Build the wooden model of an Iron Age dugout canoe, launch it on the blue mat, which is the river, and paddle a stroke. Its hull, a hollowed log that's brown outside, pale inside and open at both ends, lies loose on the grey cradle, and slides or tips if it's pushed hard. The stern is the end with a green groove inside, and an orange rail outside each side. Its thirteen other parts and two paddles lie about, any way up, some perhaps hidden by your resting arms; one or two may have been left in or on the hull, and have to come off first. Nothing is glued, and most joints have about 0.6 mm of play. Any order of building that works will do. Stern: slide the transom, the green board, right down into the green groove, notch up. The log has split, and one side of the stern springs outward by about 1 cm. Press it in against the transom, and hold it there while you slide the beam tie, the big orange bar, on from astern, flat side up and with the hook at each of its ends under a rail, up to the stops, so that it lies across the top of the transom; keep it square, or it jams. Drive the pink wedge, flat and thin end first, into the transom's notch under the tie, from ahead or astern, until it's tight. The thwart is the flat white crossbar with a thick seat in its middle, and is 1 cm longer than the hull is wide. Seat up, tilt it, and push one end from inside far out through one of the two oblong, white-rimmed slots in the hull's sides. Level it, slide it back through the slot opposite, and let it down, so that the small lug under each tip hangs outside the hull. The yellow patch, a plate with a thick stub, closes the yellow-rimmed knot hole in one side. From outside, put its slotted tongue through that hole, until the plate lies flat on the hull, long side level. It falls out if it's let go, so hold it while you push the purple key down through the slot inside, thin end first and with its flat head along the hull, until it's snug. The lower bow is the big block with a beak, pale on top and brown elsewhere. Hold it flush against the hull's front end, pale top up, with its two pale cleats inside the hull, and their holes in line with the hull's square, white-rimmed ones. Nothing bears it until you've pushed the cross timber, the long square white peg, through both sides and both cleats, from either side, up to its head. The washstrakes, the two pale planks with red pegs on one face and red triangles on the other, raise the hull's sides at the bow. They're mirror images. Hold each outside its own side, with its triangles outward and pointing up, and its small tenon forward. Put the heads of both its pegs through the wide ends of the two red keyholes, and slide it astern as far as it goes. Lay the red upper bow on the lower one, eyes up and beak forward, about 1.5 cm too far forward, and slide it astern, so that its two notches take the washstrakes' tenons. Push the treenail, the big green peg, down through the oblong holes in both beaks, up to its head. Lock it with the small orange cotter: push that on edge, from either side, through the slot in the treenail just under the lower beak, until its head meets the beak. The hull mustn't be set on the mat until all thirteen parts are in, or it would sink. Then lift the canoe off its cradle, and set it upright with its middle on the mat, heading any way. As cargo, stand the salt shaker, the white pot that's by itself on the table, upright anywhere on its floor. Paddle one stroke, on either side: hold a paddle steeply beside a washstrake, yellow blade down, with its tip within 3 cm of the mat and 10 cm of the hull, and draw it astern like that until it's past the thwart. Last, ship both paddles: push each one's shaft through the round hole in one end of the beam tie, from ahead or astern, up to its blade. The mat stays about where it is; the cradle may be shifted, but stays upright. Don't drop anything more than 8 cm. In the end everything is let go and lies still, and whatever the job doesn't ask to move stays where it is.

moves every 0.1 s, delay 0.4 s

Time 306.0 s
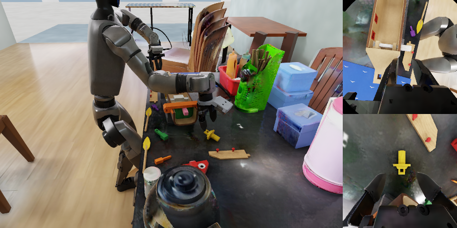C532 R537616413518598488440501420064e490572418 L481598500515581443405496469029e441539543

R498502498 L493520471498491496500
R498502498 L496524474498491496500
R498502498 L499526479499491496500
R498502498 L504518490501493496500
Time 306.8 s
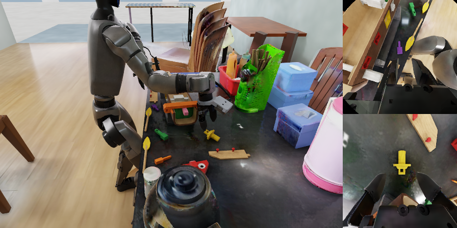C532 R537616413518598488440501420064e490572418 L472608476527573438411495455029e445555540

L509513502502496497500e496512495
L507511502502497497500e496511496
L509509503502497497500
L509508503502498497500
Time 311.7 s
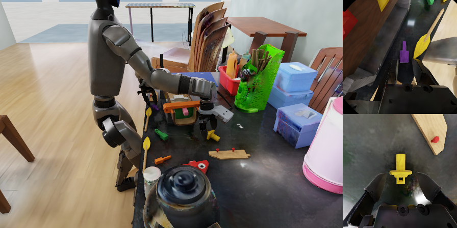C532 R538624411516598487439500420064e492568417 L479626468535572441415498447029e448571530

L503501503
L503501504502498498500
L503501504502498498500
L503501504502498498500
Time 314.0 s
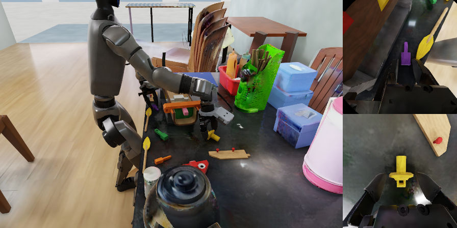C532 R539626411517598487439500420064e493567417 L480627467537572441416500446029e448572528

R500500500500500500460 L499500500500500501472
R500500500500500500460 L499500499500500501482
R500501500500500500460 L499500499500501500482
R500500500500500500460 L499500499500500500482
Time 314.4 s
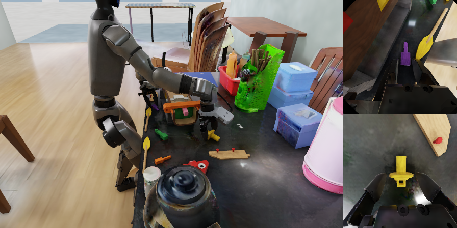C532 R539626411517598487439500420058e493567417 L480627467537572441416499446024e448572528

R499500500500500500460
hold
hold
R500501502
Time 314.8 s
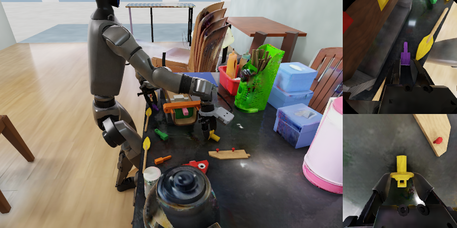C532 R539626411517598487439500420044e493567417 L480627467537572441416499446019e448572528

R499502502
R499502502
hold
hold
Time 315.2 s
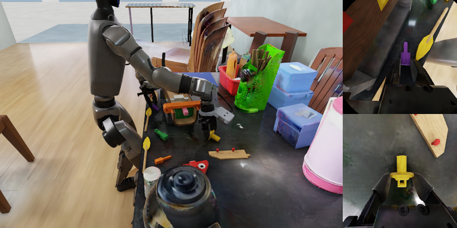C532 R539625410517598486439499420044e493567417 L480627467537572442416499446019e448572528

L499488500
L499475500
R500488500 L502464510503507497490
R500475500 L505461519506513493490
R509466514503493497490 L504456520506517490490
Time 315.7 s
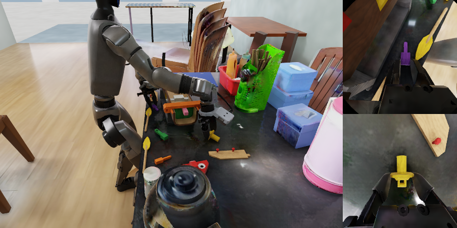C532 R538626410517598486439499420044e493567417 L479627467536572442416499446019e448571529

R518465527505485495490 L501450511503519489490
R521471533506481493490 L501452511504518487490
R519478532506482492490 L503456514506516486490e489469514
R512487521504487493490 L504469512505510489490e489480510
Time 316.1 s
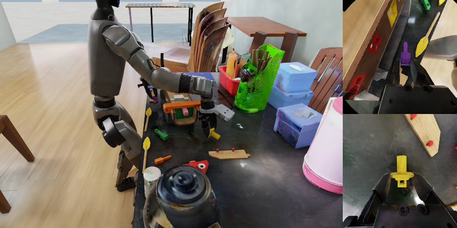C532 R539621410517598485440498420044e493567417 L480616472535574443411506454019e450563534

R513486525506487492490 L507473516508510489490
R514485532508485491490 L510475521511511487490
R513485539510482490490 L512472527514512485490
R511486541511481490490 L512471525513514485490
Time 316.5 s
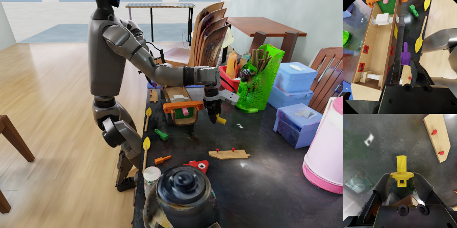C532 R545612420526597495456507411044e495565419 L480602478532574440406519473019e448550540

R506487543511481491490 L511473523514514486490
R503488542511481492490 L510476522514514486490
R499488543512482492490 L509481521515513486490
R496489543513482493490 L510484521516512485490
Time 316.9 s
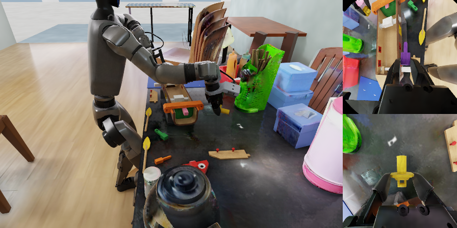C532 R549608430535593510473520406044e496565420 L482593486535577446407534489019e444542543

R492488544513481494490e498500496 L510487520517512486490
R488489544514481496490e499499495 L510488521518511486490
R483490544515481497490 L510490520519510486490
R481489545516481498490 L510491520519509486490
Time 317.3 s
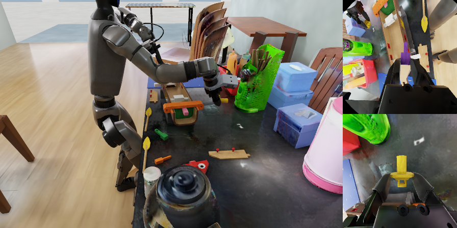C532 R550604444539587530496534406044e496565421 L485586493538580454413548510019e438536544

R479488542516482499490 L510493518519509487490
R476489540515482500490 L510494520520509487490
R483492526510488500490 L508495513514506491490
R481493524510488501490 L508495514514506491490
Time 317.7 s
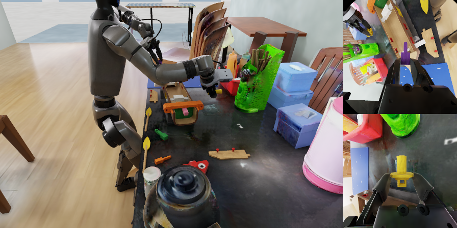C532 R545602457535579550517547414044e495566420 L487583500545582465423555531019e435533544

R477491527512487502490e499499496 L509496515516506490490
R482493522510489502490e500497495 L508496513513505492490
R478490523512489503490 L508497514514505492490
R474489526513487503490 L509497515516506492490
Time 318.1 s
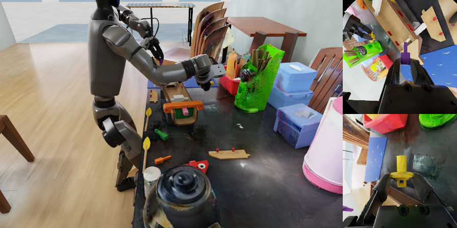C532 R538599469524570567532559426044e495567421 L488582504551582475433556549019e434532544

R481488521511490502490 L508497514514505493490
R477488520512489503490 L508498513515506493490
R473489520513488505490 L509499515517507492490
R466485523516485507490 L510500517521508492490e501508501
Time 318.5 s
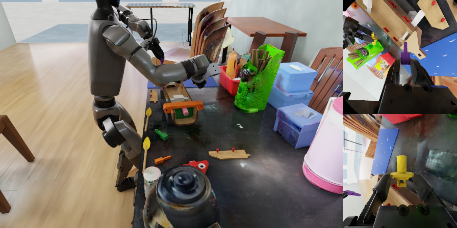C532 R531598476512563576540567438044e494567420 L490582508555582484442552562019e434532544

R464485522516484507490 L510502517522509492490e502509501
R463484519516485508490 L511500516523509491490
R463484518516486509490e498502500 L512498517523510491490
R464482515516486510490e499501499 L509505515522510494490
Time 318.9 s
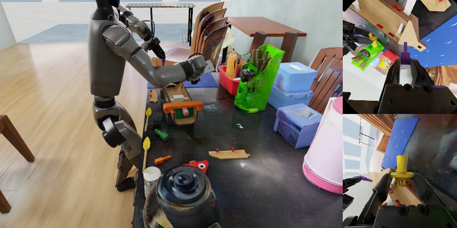C532 R522595483498552585544577454044e493569420 L491583511560580493451543576019e434533544

R464480514517487512490 L508508514522510495490
R467479511517488513490 L507511510521511495490
R471479509516490513490 L506511509518511495490
R479483506512492510490 L505508508514508496490
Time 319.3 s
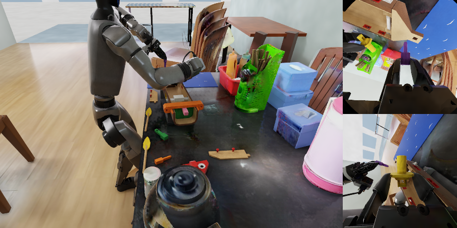C532 R509591489478537590543587475044e492571421 L493585515565576504464526589019e435536544

R484485505510494509490 L504503507509504497490
R487486504509495508490 L504499505505501498490
R489488503509496508490 L503498504
R491490502507497508490 L503498504
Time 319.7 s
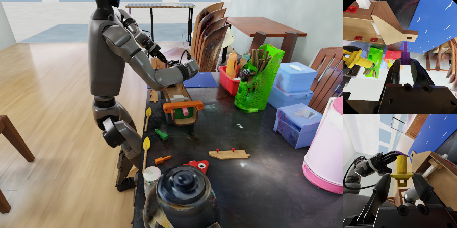C532 R498586492462517591532595496044e491572422 L494590517569572510477508597019e437538544

R494492502506498506490 L503497504
R495491503506499508490 L503497504
R495490503508499510490 L503498504
R495489504508499512490 L503497504
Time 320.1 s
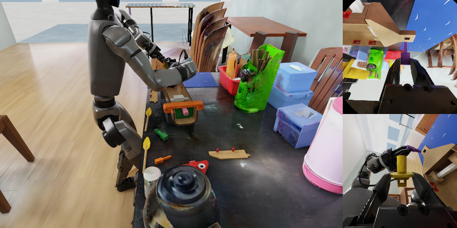C532 R493582493455506589524597506044e491573423 L494591518570571511480504598019e438539544

R497489503508499510490 L503497504
R499492502505500507490 L503497504
R500494501503501504490 L503497504
R501496501502501502490 L503497504
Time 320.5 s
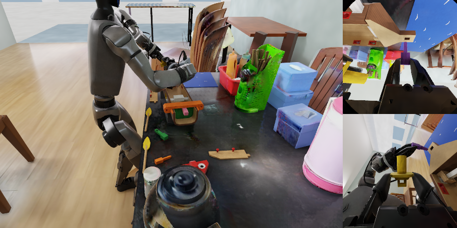C532 R491581494453497588516598512044e490574424 L494591518570571511480504598019e438539544

R501494501503501502490e502497498 L503497504
R502493501503501501490e503497498 L503497504
R501493501503500502490 L503497504
R501492502503500502490 L503497504
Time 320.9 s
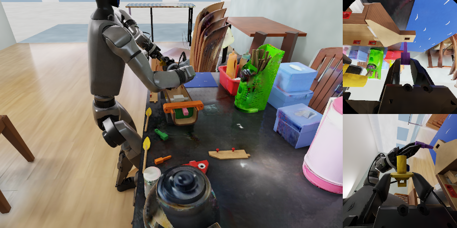C532 R490580494452491588510598515044e489575424 L494591518570571511480504598019e438539544

R502493501503500501490 L502498502
R503493501503501501490 L502498501
R503494501 L502498501
R503495501 L501499500
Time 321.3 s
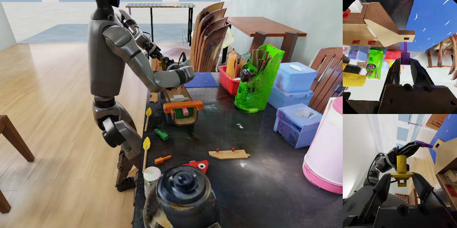C532 R490580494452491588509598515044e490574424 L495591518570570512480503598019e438539544

R503495501 L501499500
R503495501 L501498500
R503495501
R502495501
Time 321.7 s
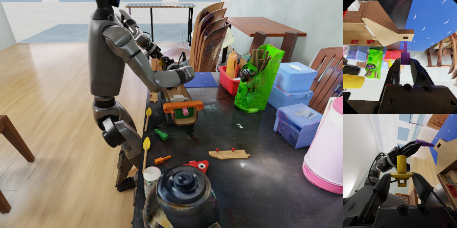C532 R489580494452490587509598516044e490574424 L495590519570570513480503598019e438539544

R502495501
R503495501
R502495501
R503495501
R503495501
R502495501
R502495501
R502495501
R502495501
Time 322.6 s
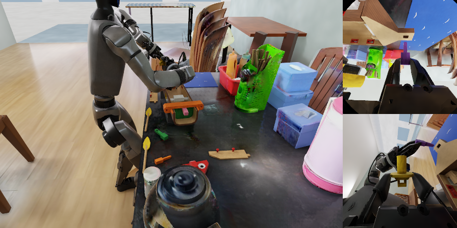C532 R490580494452490587509598516044e490574424 L495590519571570513480503598019e438539544

R502494501
R502494501 L501503501
R502494501 L501506501
R502494501 L501508501
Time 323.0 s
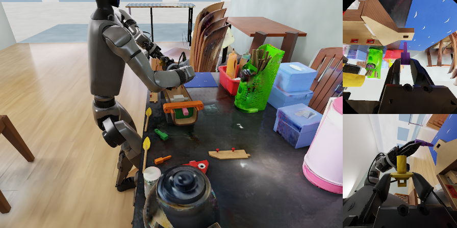C532 R490580494452491587509598516044e490574424 L495590519571570513480503598019e438539544

R502494501 L500510501
R502495500 L500510500
R502496500 L500510500
R501497500 L500510500
R501497500 L500510500
R502497500 L500510500
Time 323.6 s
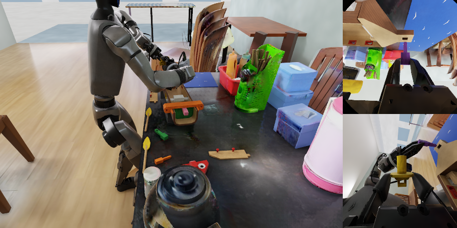C532 R490579494453490588509598516044e490574424 L495592519571570513479503598019e439540544

R501498500 L500510499
R501498500 L500510499
R501498500 L500510499
R501498500 L500510500
